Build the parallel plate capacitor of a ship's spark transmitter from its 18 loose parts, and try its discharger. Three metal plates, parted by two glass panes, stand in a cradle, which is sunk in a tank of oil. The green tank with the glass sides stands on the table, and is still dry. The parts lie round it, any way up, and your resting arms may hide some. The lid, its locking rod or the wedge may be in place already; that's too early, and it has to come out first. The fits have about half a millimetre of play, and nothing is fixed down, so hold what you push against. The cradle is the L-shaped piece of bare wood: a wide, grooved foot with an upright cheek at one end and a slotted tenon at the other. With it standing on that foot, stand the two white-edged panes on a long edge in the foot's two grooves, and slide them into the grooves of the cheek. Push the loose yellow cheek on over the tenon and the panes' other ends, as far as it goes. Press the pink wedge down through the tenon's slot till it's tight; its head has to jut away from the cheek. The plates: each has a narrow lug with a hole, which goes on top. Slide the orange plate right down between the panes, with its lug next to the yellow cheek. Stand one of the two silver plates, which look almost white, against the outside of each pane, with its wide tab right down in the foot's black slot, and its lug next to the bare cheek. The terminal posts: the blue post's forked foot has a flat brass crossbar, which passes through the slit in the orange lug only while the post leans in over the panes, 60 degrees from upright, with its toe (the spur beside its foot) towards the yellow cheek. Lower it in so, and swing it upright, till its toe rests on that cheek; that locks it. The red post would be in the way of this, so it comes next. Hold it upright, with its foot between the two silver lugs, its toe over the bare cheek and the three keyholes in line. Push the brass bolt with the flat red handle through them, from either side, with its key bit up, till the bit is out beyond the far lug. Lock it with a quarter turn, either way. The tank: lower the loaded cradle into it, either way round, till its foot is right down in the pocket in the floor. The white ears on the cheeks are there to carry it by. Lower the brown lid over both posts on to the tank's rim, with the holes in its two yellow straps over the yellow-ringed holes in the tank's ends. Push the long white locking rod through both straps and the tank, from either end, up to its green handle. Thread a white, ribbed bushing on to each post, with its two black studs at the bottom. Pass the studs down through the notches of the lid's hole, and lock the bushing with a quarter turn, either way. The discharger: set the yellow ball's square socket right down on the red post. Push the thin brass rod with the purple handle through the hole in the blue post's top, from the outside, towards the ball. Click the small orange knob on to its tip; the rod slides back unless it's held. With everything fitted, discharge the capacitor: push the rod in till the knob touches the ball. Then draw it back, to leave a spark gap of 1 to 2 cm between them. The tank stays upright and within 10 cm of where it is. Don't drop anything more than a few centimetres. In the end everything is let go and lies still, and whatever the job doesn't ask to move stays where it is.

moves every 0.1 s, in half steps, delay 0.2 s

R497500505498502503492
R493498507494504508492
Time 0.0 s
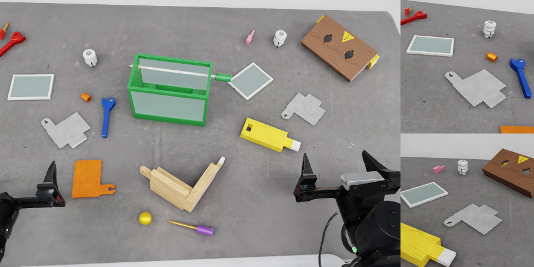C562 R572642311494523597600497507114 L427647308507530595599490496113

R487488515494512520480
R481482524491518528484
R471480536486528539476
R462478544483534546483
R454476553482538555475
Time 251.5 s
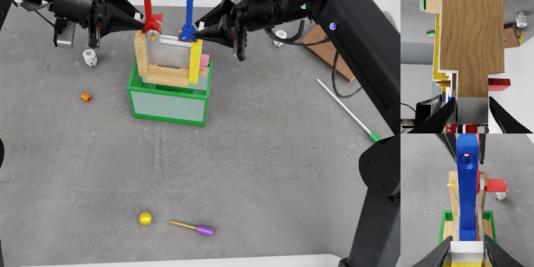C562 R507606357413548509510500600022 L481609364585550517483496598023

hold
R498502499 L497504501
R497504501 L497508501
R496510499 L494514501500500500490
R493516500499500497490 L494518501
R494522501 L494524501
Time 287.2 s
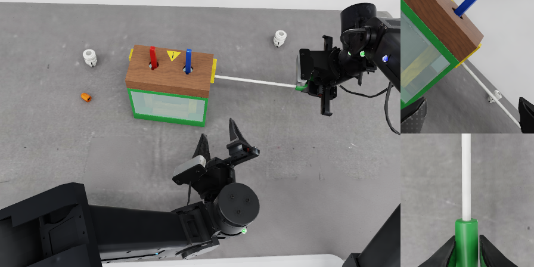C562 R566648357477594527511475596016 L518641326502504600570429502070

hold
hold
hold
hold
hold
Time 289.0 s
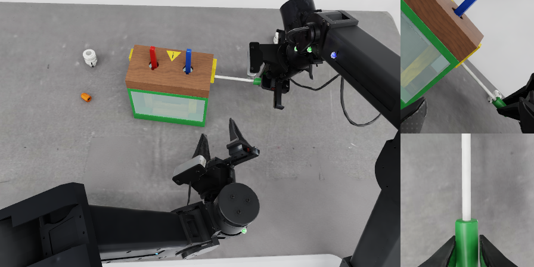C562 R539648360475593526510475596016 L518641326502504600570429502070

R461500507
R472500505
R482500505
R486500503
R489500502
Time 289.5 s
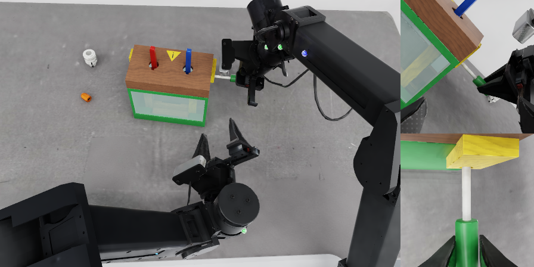C562 R528648362476593526510475596016 L518641326502504600570429502070

R491500506
R491500506
R491500506
R491500506
R489500505
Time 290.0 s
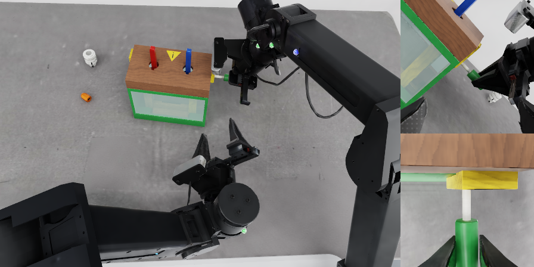C562 R525648362476593526510476597016 L518641326502504600570429502070

R489500505
R489500505
R497500505
R497500505
R494500505
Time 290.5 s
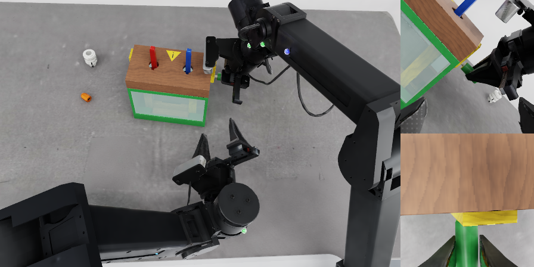C562 R521648362476593526510476596016 L518641326502504600570429502070

R494500505
R497500505
R497500505
R497500505
R497500505
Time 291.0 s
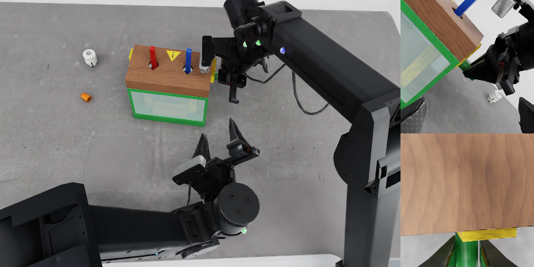C562 R520648363476594525510476597016 L518641326502504600570429502070

R497500505
R497500505
R497500505
R497500505
R497500505
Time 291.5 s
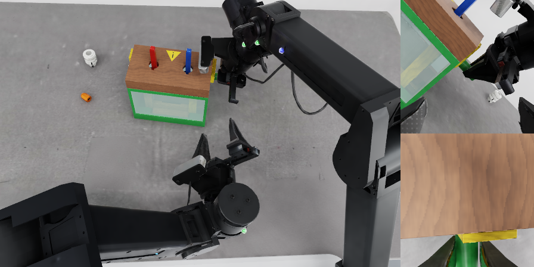C562 R520648363478594526510476596016 L518641326502504600570429502070

R497500505
R499500502
R500500500500500500490
R500500500500500500514
R500500500500500500513
R500500500500500500510
R507504493
R510504492495498497500
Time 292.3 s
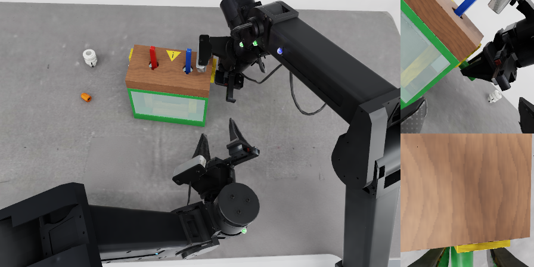C562 R519647364477593528512474596027 L518641326502504600570429502070

R510504492495498497500
R506504495
R503496495
R503488495
R511470495502504501500
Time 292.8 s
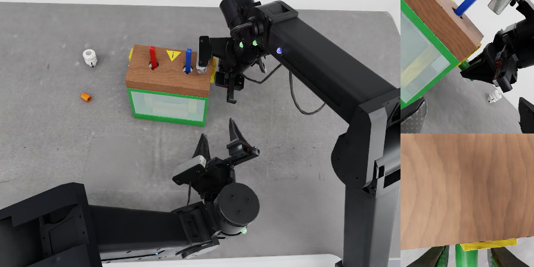C562 R519648362478594526510476596027 L518641326502504600570429502070

R518454495504508505500
R534444511511526512518
R545450526515542520518
R555462550523560530516
R563466567528570536508
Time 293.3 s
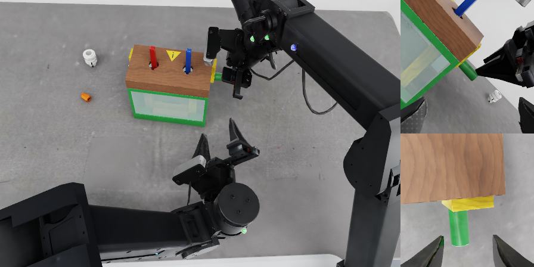C562 R525640363476591533524473593044 L518641326502504600570429502070

R568474578533576540500
R567480580535580541500
R567500580534580543500
R568514581534580543500
R571536580536580544500
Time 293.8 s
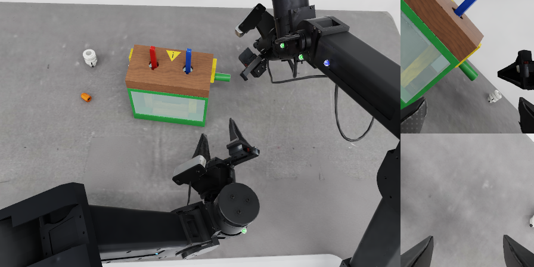C562 R540640378482575564578471555051 L518641326502504600570429502070

R574552580537582542500
R569552569533574540500
R563542560531568536500
R549524546527550528500
R536514532521536519500
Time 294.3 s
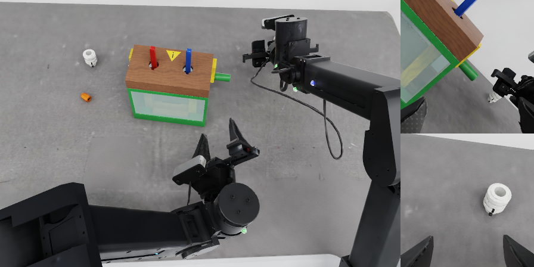C562 R555655393508556582600492497051 L518641326502504600570429502070

R518496520513520509500
R509490511508512503500
R505490506506506502500
R508494503
R505496503
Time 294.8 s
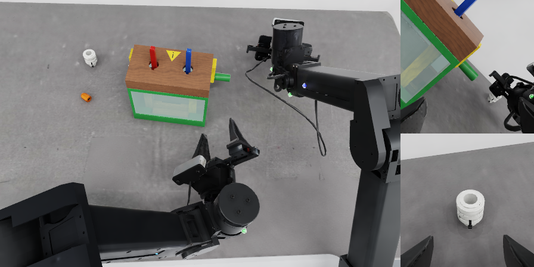C562 R559657397516551585598500481051 L518641326502504600570429502070

R503496502
R503496502
R502498501
R502498501
hold
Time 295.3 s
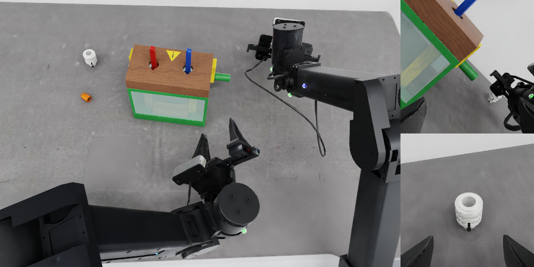C562 R559657397517550585598501480051 L518641326502504600570429502070

hold
R504506512
R506514526
R512522540498498499500
R511524541
R510522536
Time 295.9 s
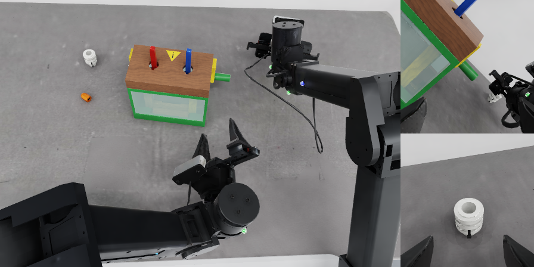C562 R560659402518549585598501479051 L518641326502504600570429502070

R503516521
R500514517
R500512517
R504514515498496499500
R504514512
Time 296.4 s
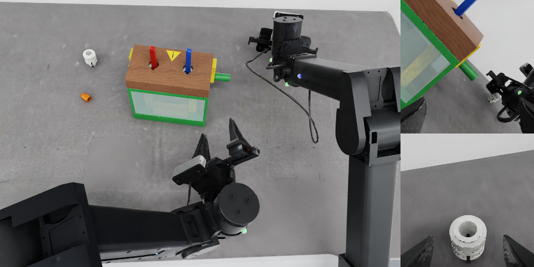C562 R562662408517549585598501480051 L518641326502504600570429502070

R502510511
R499510512
R501510513
R502512511
R501508506497498498460
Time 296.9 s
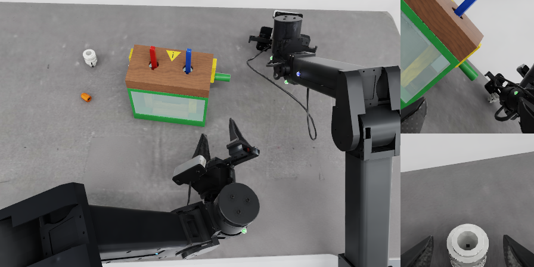C562 R562664411517549586598501480051 L518641326502504600570429502070

R500506500498496499460
R498504499498496499463
R498504499497498501472
R498504499497498501472
R498504499497498501472
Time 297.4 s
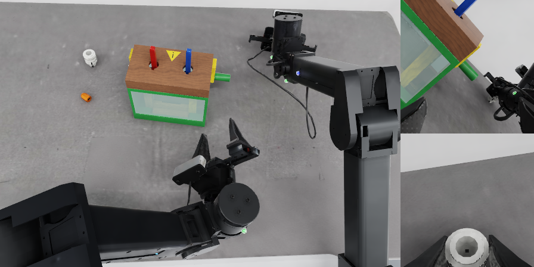C562 R563665412517549586598500481030 L518641326502504600570429502070

R498504499
R499504497
hold
hold
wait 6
R498494499 L497494505497504498500
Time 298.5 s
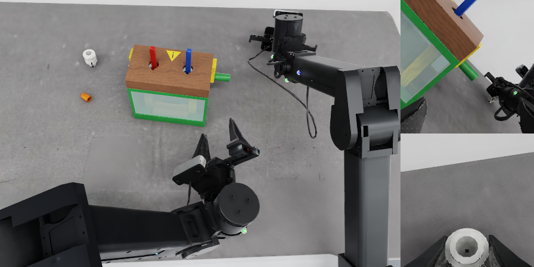C562 R563665412516549585598501481030 L518641326502504600570429502070

R498486499 L493486510493506495500
R493464493 L484468523485514490500
R484440489 L475456534477520484500
R470408480507500500490 L459444542466528475500
R456386472509500501490 L449444543457532471500
R446378463509502501490 L443442541453536470500
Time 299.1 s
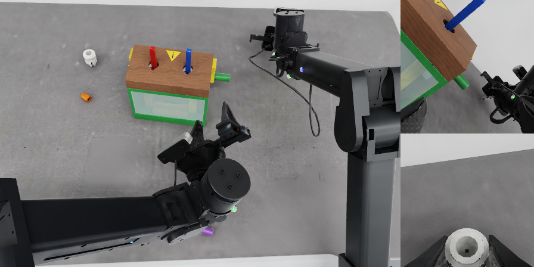C562 R560658409515553583599499483030 L512630333515516598562422504070

R442378453507502500490 L445442538450538471500
R441382448 L449442533451538469500
R441382448 L450448527451538469500
R444382447506504502490 L451464525453538470500
R444378447506502502490 L453476523453538470500
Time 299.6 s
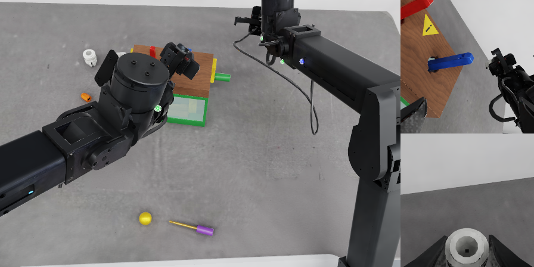C562 R545633397513552584599499485030 L497613345546542579544413521070

R439388444506502502490 L451494525451538469500
R435402439 L450506527451540466500
R427430430503502502490 L448508527452542464500
R423446425 L446504526454542464500
R414464420505502503490 L449498521458538466500
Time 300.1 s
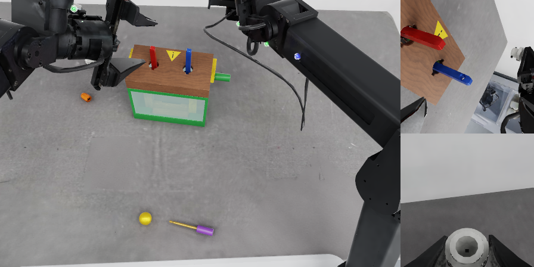C562 R527612382511552585599499488030 L482611355575550543530416546070

R408474418507504505490 L454496517462534467500
R417480423507504505490 L467496506470526472500
R427486430508504503490 L476496500479518478500
R446494451508506503490 L488492497486512485500
R464498468508506503490 L492492494491510489500
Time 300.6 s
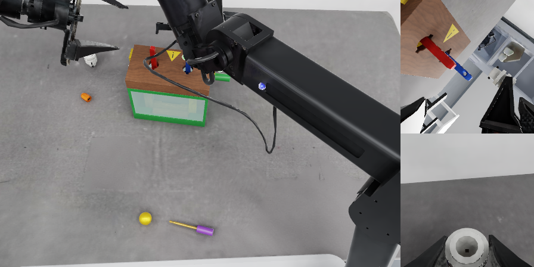C562 R505609361508552585600498492030 L471612363591539513523425562070

R485496487508506506490 L497494493496506492500
R498494499508506506490 L500494493499502494500
R503488507508506506490 L502492497
R503484507507504505490 L501490498
R504484505505504503490 L501490498
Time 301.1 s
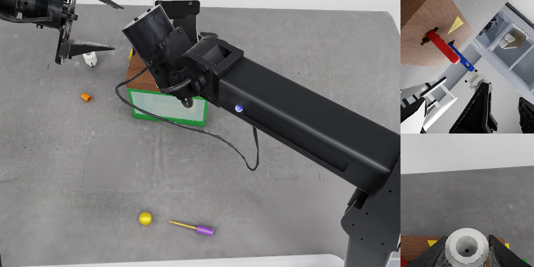C562 R499612356508552585600498492030 L470612362593537508523427564070

R502484504505504503490 L501492498
R502486504505504503490 L501494498
R501484506507504505490 L500496500
R501486506507504505490
R502488504505504503490
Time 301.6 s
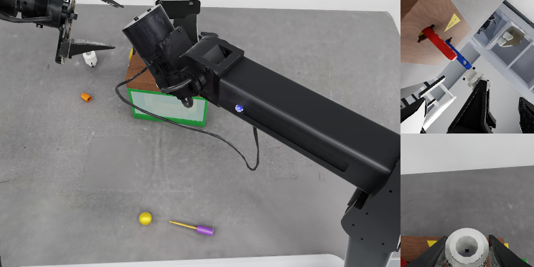C562 R499611356508551585600499491030 L470611362593535508522426564070

R501492503
R502496501
hold
hold
hold
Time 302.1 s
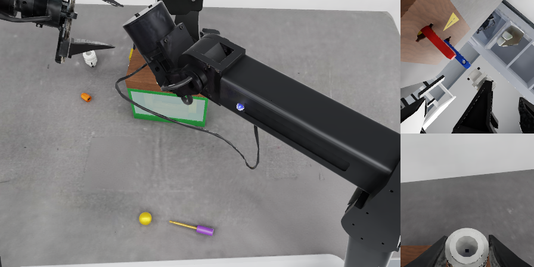C562 R500610357509550586599500489030 L470611362593535509522426564070

hold
R499502502
R498502503500498500490
R498502503
R498504503500496500490
R498506503
R497504501
R497504501
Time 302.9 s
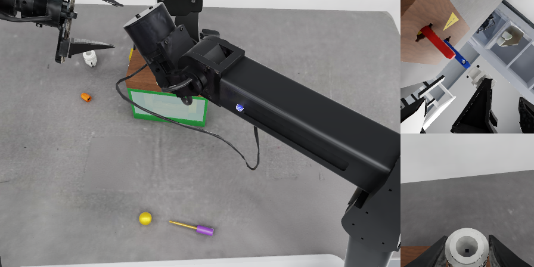C562 R500611357509549587600500490030 L470611362593535509522426564070

R497506501
R496510499
R496510499
R498506499
R498504499
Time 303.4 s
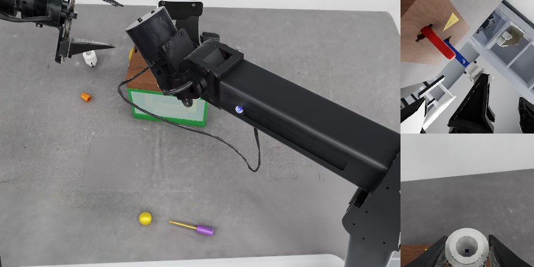C562 R500613358509549587599500490030 L470611362593535509522426564070

hold
hold
hold
hold
R497508501
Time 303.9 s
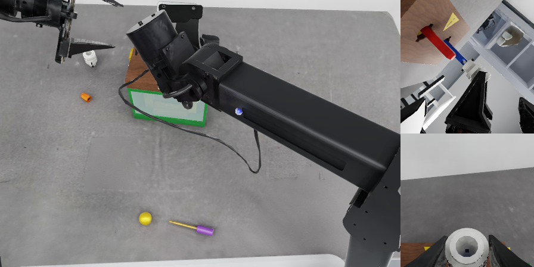C562 R500614358508549587600500490030 L470611362593535509522426564070

R497518501
R497536501
R496546502
R496530502
R496526502
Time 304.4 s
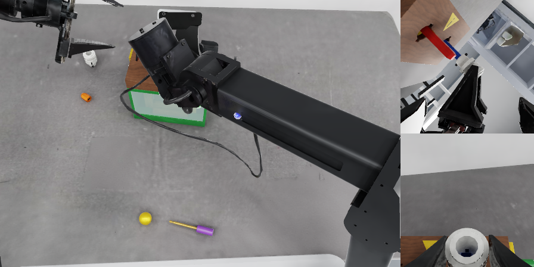C562 R500620357508550586600500491030 L470611362593535509522426564070

R496530502
R499528502
R498522503
R496522502
R497518501
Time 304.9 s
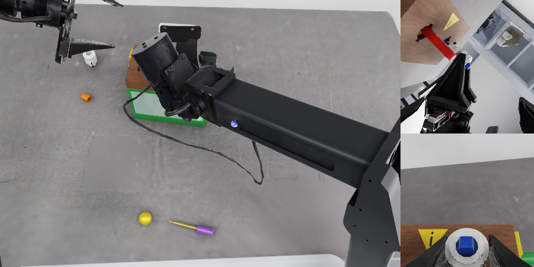C562 R500624357508549587600501491030 L470611362593535509522426564070

R497518501
R497520501
R497522501
R499524502
R499522502
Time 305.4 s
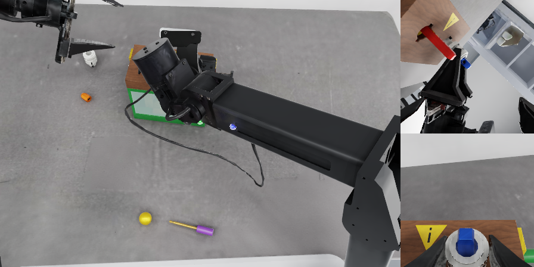C562 R500627357507549587600502491030 L470611362593535509522426564070

R497516501
R497510501
R499508502
R499508502
R500508500
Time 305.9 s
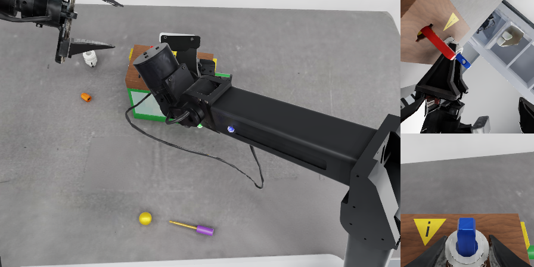C562 R499629357507549587600501491030 L470611362593535509522426564070

R498506499
R498504499
R500504500
R500504500
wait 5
R497504501498494499490
R497504501498488499490
R494504498497474501490
R493506500497464501490
R491506499497452498490
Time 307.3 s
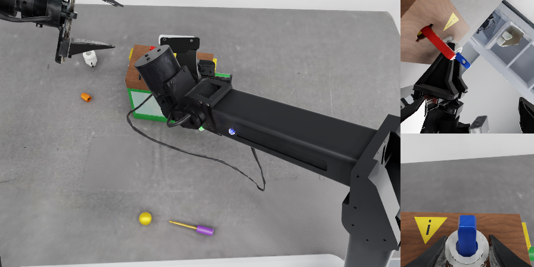C562 R499630357502548588600501497030 L470611362593535509522426564070

R489504498498446496490
R488504497499442497490
R488504497499442497490
R488504497499442497490
R487504494499442497490
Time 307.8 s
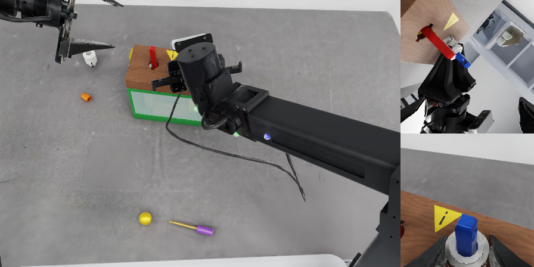C562 R500630357469549582594501535030 L470611362593535509522426564070

R488504492501442498490
R488504489501442498490
R488504489501442498490
R489504488501442496490
R491506489501442496490
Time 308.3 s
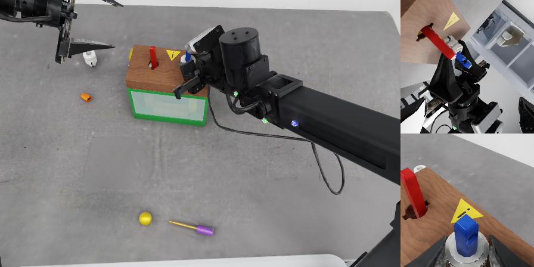C562 R501630357437549561570501572030 L470611362593535509522426564070

R493506488502444497490
R493506488502446497490
R495506487503446495490
R496506488502452497490
R498506489502456497490
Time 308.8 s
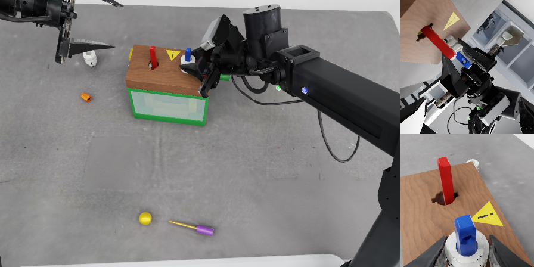C562 R501630357417549528533501595030 L470611362593535509522426564070

R498504489501468498490
R498504489501478498490
R498504492499490497490
R498504492
R498504492
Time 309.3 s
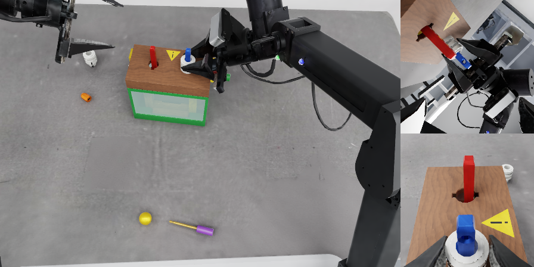C562 R502630358413548509510500599030 L470611362593535509522426564070

R498504492
R498504492
R499504494
R499504494
R499504494
R499504494
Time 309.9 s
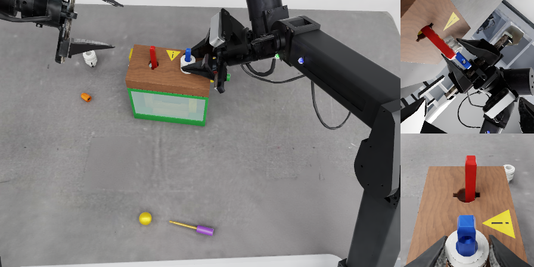C562 R502630357413548509510499599030 L470611362593535509522426564070

R499502494
R498502496
R499502497
hold
R499502497
hold
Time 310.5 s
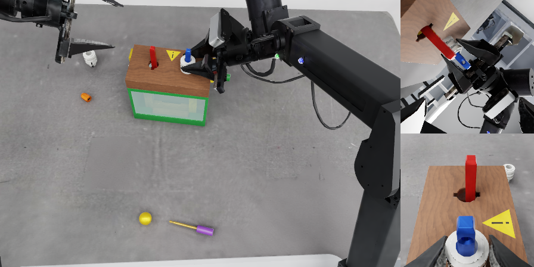C562 R501630357413548509510499599030 L470611362593535509522426564070

R500500500
R500500500500500500514
R500500500500500500514
R500500500500500500511
R502488508506500502500
R502488511506502502500
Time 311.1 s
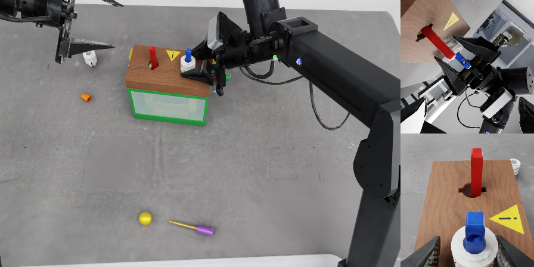C562 R501631356414550507510502600042 L470611362593535509522426564070

R502488511506502502500
R500488510505502503500
R506486509 L493508503508504503494
R510480507 L488514507515506506494
R521466505 L471534514534512514485
R532452500 L458548522551518521487
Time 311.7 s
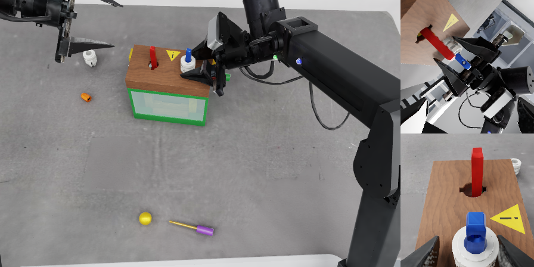C562 R501631356414550507510502600042 L469612363593535508523424561065

R532450500506498502500 L446564529568524527493
R526458498506498502500 L440572531577530529500
R516476499 L439576536583532530500
R506484502 L436578536585532532500
R502488504 L437574539588532534500
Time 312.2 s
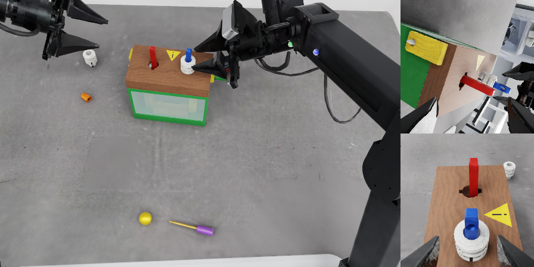C562 R507624356414550507510502600042 L457626368588546512544411513052

R502486504 L437564542591534533500
R501488503 L437562542589534532500
R501488503 L437566542589534532500
R501490503 L437564542589532532500
R501494503 L437562542589532532500
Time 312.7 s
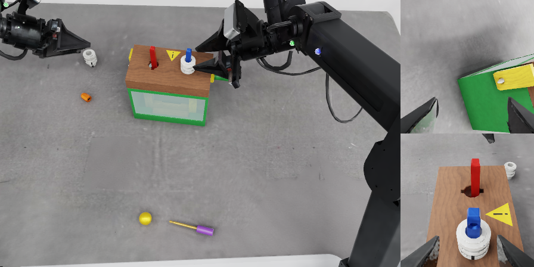C562 R507623355414550507509501600042 L443645375581553524557436448052

R501496503 L442552538581530531500
L449548535573528528500
L466538525554520520500
L480524515540516513500
L493506510523510506500
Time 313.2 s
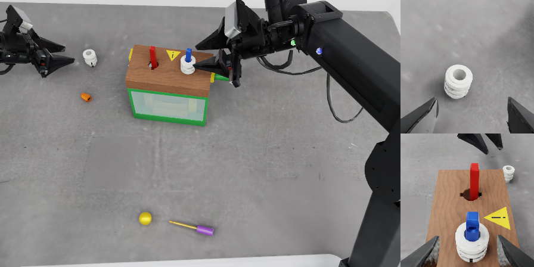C562 R507623356413549508509500600042 L429660382576552538551488415052

L501500506509504501500
hold
hold
hold
L504500498
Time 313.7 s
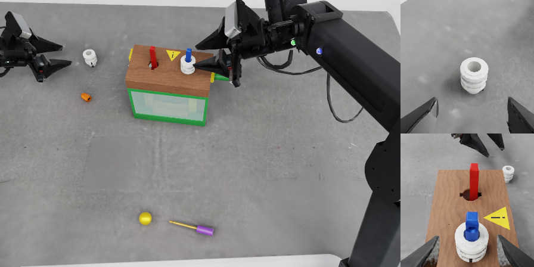C562 R507623356413549508509500600042 L428661383576551540548498412052

L504500498
hold
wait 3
L512506508
L524514514
L534524521
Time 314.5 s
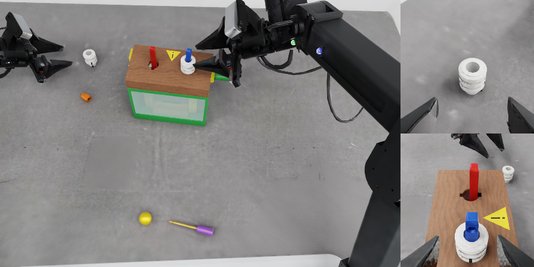C562 R507623356413549508509500600042 L428661383577550540547498412052

L533530523
L529528522
L518520517
L506514516
L506512516
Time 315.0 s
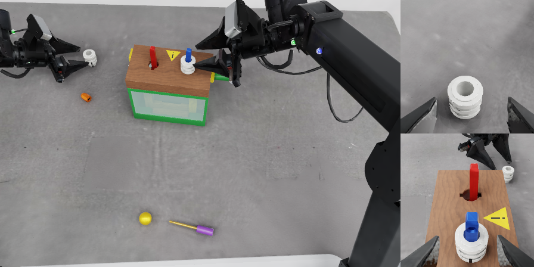C562 R507623356413549508509500600042 L438666387578549539546497411052

L510514514502498504500
L508514513
L507512512
L505514511
L507512512
